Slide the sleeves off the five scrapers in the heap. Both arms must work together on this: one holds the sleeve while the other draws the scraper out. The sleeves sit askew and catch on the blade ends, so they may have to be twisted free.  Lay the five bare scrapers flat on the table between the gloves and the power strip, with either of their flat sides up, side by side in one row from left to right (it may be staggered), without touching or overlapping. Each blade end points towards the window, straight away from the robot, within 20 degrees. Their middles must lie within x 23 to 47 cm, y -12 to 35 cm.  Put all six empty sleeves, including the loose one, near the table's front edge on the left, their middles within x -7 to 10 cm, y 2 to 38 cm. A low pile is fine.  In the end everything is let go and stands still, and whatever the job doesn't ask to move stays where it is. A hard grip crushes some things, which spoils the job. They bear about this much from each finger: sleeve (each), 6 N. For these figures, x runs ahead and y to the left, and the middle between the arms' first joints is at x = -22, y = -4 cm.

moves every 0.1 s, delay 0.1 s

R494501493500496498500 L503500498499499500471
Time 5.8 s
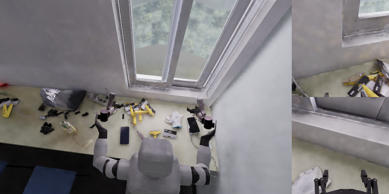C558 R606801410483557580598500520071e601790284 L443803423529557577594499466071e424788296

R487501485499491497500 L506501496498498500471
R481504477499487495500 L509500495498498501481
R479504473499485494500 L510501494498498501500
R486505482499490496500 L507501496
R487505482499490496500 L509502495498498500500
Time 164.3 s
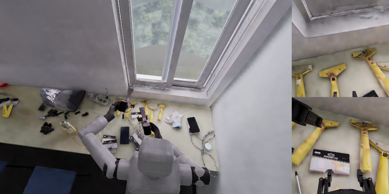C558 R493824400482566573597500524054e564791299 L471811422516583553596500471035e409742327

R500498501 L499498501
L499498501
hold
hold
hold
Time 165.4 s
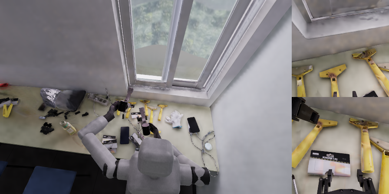C558 R492829401484565574598501521054e562791300 L471810422516583553596500471035e409742327

R501508503
R501509503
R500510502
R500505501e504495510
R499504501e505494511
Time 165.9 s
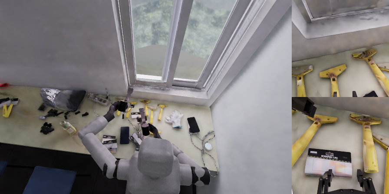C558 R491833401484566574598501520054e564790303 L471810422516583553596500471035e409742327

R502505504
R502509503
R500508501
R500504501500500499482e502496507
R499501500500500499482e502496506
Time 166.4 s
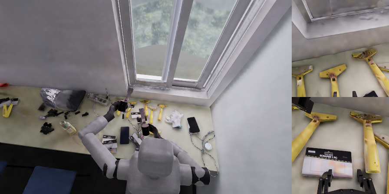C558 R491835402484566574598501520051e565788305 L471810422516583553596500471035e409742327

R502500501501500499487
R502502500
R501502500
hold
hold
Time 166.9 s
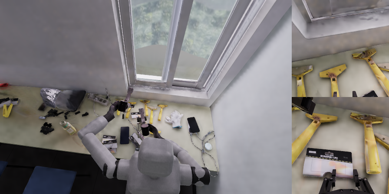C558 R491835403485565574598500520037e565788306 L471810422516583553596500471035e409742327

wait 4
R500492499
R500483497
R500474495
R499472491
R498482494e505498503
R498492499e503497505
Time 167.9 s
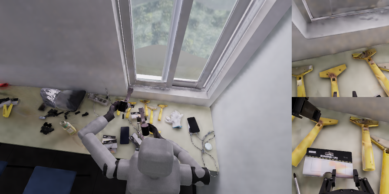C558 R491828399485566574598500520037e567788306 L471810422516583553596500471035e409742327

R501495503
R500496502
R500496501
R499496501
R500497501
R500498501
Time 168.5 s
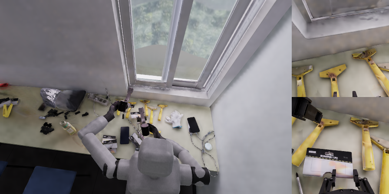C558 R491827399485566574598500520037e568787307 L471810422516583553596500471035e409742327

hold
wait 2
R496495492500495500500
R493491483500490500500
R489490474499486500500
R488490469499483500500
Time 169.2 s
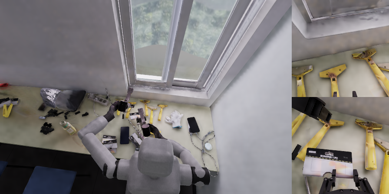C558 R490824397480565573596500526037e570788307 L471810422516583553596500471035e409742327

R492493479500489500500
R493496478500489499500
R488495470500484500500e521494505
R491496478500488500500e518494506
R493499479500488499500
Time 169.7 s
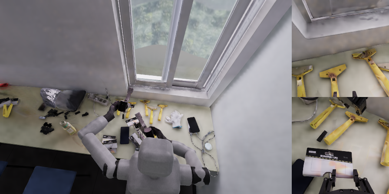C558 R483819382461565565586500551037e581787307 L471810422516583553596500471035e409742327

R488500469500484500500
R492501476500488500500
R492501477500488499500 L503501499500498500507
R489501470500485499500 L507502497500497500507
R492502476500489499500 L509502497500499499505
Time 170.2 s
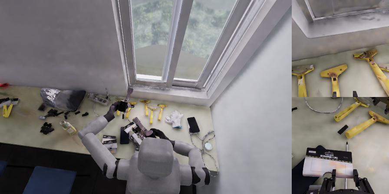C558 R477819369447565554571500570037e587784309 L470810422515583553596500474039e409742327

R492502477500488499500 L510503496500499499500
R489501470500484500500 L511503496501497500500
R493501477500488500500e507497501 L511504496
R493502477500488499500e504497502 L514504495500498499500
R489503469499485500500 L516505494500495500500
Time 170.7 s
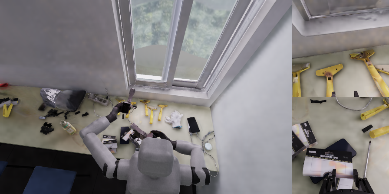C558 R473819358437565542555499584037e591781311 L474811420513583555597500476041e411744328

R492502476500489500500 L516504494
R493501477500488499500 L518505493500497499500
R489501469500484499500 L519505493500494499500
R492501478500488500500 L519505493499497499500
R491502477500488500500 L521505492500496500500
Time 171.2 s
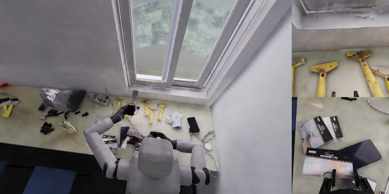C558 R467820343428566523531500595037e592777315 L482813417508583556599500486041e415747331

R489503470500485499500 L524507491501493500500
R492502478500489499500 L524507491500496499500
R494506485500492500500 L522506491499495499500
R494512484500492500500e495501501 L526507490500492500500
R495517486500494499500e495504498 L532508488500493500500
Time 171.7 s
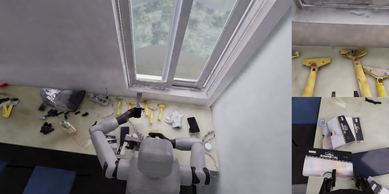C558 R463820333425565510514500599037e591774318 L490815414502582557600500496041e422750334

R497519491499496500500 L530509487500494499500
R499521495 L524508489500494499500
R500522498 L521508491499494500500
R500521497 L519506493500495500500e520497509
R500521497 L518506493500496500500e517493509
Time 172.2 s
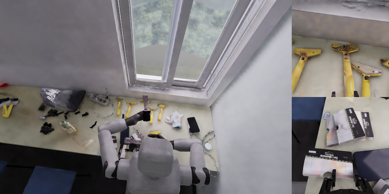C558 R461830330424565506507499600037e589775318 L504818408495582557600499510041e434755338

R500514497499500499511 L509502497
R500506497499500499511 L503501499
R500501498500500500508
hold
R500501498
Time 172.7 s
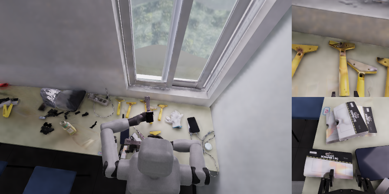C558 R461834329425566506507500600047e589776317 L507819407493582557599500512041e438754340

hold
hold
R502492500
R504484500
R506476502
R507473503 Le500485506
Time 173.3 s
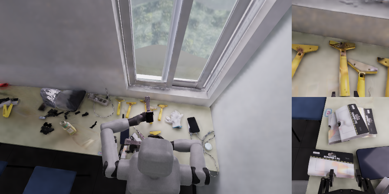C558 R462831328425566505507500600047e590776317 L507819407493582557599500512041e438754340

R512474505500502500500 Le501482507
R517476508500504500500e517500493 L499497503
R525483512500507499500e522502487
R530488513500509500500
R524493509500507500500 Le501485505
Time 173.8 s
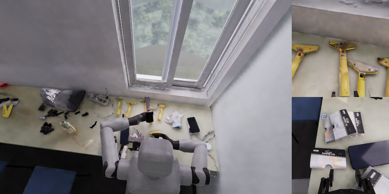C558 R471820332426567511514500599047e598774314 L507819407493582557599500512041e438750342

R525493509499507499500 Le502483506
R529491512499509499500 L499497502
R532491514500509499500
R532492512500509499500
R533492514500510499500
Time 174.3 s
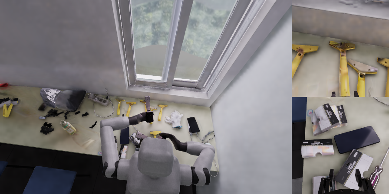C558 R486816337430568521528500596047e610773307 L507819407493582557599500512041e438747343

R532492513499509499500
R532492513499509499500 Le502490503
R533491514500510499500 Le502490503
R531492512500509499500 L500498502
R527493510500507499500
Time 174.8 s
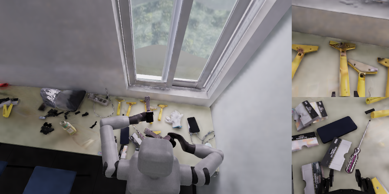C558 R502812343435569531544500590047e620769299 L507819407493582557599500512041e439744344

R523494509500506499500
R518495508500505499500
R515496507500505499500
R509498504
R507498502
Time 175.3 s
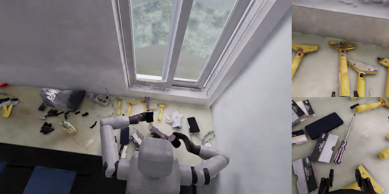C558 R512809347440570537552500585047e626765294 L507819407493582557599500512041e439744344

R507498503500502500500
R508497504
R507497503500502500500 Le501494502
R507498503500502500500 Le501494502
R507498503500502500500
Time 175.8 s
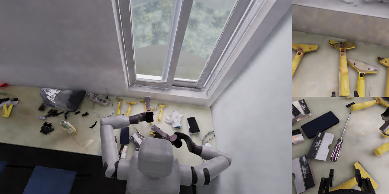C558 R515809348441571539555500584047e627764292 L507819407493582556599500513041e439743344

R506498503
R503498502
hold
hold
hold
L500507504499500498495
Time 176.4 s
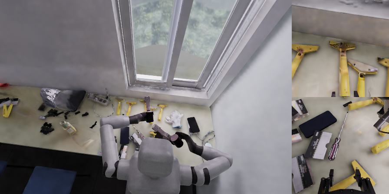C558 R517808349442571540556500583047e628763292 L507819407493582557599500513041e439743344

L500513508499501497495
L497519510498500496500
L497521511498500496500
L496514507
L497510505e500512497
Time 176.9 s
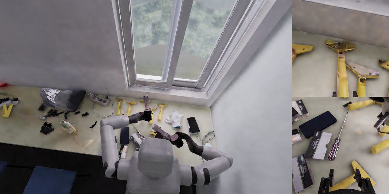C558 R517808349442571540556500583047e628763292 L507826411499584555599494512037e439745344

L500511506500501499500e501513496
L500510503
L499508503
L501507504
L500508504
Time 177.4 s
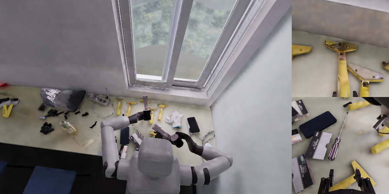C558 R517808349442571540556500583047e628763292 L507830414500584555599493511037e440749343

L500505502
L499505502
L500506503e502509497
L499508503e502510497
L500508501
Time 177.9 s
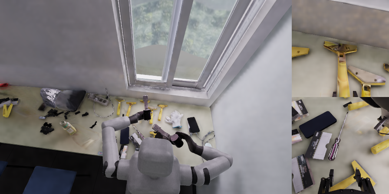C558 R517808349442571540556500583047e628763292 L507833416500583555599493511037e441751342

L500504501499500500463
L500501500500500500463
L500501500500500500473
L500501500500500500473
L500500500500500500473
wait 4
L495497499500502500490
L491494499500503500490
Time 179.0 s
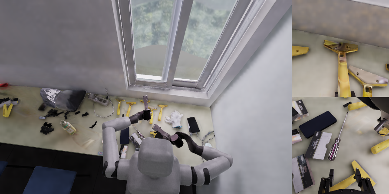C558 R517808349442571540556500583047e628763292 L506834416500584555599493511028e441752342

L487494501500503500490
L487497501500504500490
L487502501501504500490
L488505501501503500490
L492503500500502500514
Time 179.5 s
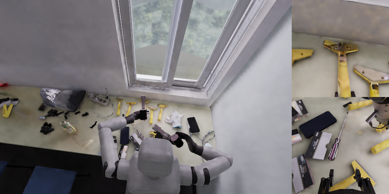C558 R517808349442571540556500583047e628763292 L502833416504584555600492505028e435750341

L496501500500501500511
L499500500500500500509
hold
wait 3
L499491496
L499483491
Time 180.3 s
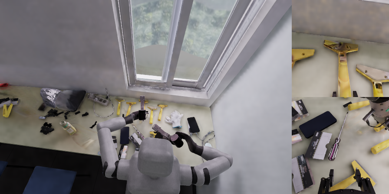C558 R517808349442571540556500583047e628763292 L500834415505584554600493503037e433750340

L498472486
L496466482
L487462478502503501500e469490486
L478461474503505502500e461488480
L469464471504506502500
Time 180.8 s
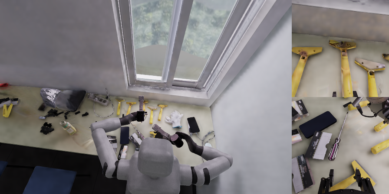C558 R517808349442571540556500583047e628763292 L495819406505583555600494500037e422745336

L465466471505507502500
L465470473504507502500
L468473475503507502500
L473477480503505502500
L478481483503504502500
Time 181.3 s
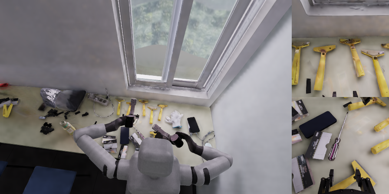C558 R517808349441571540556500583047e628763292 L479804392508580559599498488037e403737322

L489489491
L496496498
hold
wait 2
R502502506498505499493
R504504512497509499493
